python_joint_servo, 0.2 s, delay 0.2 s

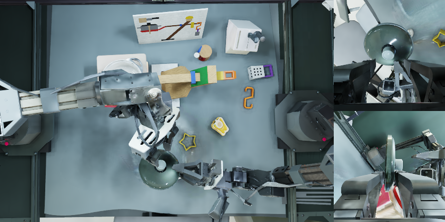R joints 36 18 46 46 -79 -80, -128 -28 168, 15 98 9, 47 -15 87, 16. L joints 9 20 -12 -43 87 -137, -83 11 219, -68 -4 -73, 63 -53 -56, 47. Camera 0 2 848, 5 -1 -100, -1 -100 1
right.servo_j([0.627, 0.322, 0.809, 0.807, -1.375, -1.393])
right.gripper.move(0.016)
left.servo_j([0.156, 0.344, -0.205, -0.750, 1.521, -2.388])
left.gripper.move(0.047)

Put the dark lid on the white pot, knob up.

right.gripper.move(0.000)
left.servo_j([0.110, 0.326, -0.137, -0.746, 1.446, -2.375])
left.gripper.move(0.048)
